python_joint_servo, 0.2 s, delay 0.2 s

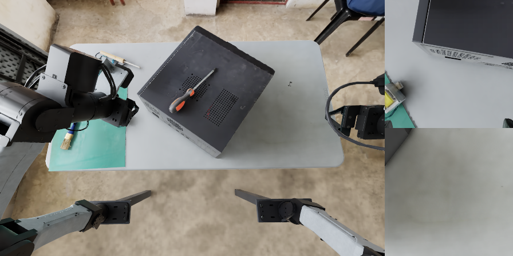R joints -13 76 99 -85 -7 -12, 268 -384 309, 48 2 -88, 2 -100 -1, 98. L joints -26 89 99 -73 1 0, 323 189 265, 40 -20 -89, -43 -90 1, 64. Camera 134 4 711, 26 0 -97, -1 -100 0
right.servo_j([-0.224, 1.322, 1.722, -1.483, -0.123, -0.215])
right.gripper.move(0.098)
left.servo_j([-0.449, 1.557, 1.730, -1.273, 0.010, -0.004])
left.gripper.move(0.064)

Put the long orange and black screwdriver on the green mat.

left.servo_j([-0.558, 1.695, 1.856, -1.235, 0.005, -0.003])
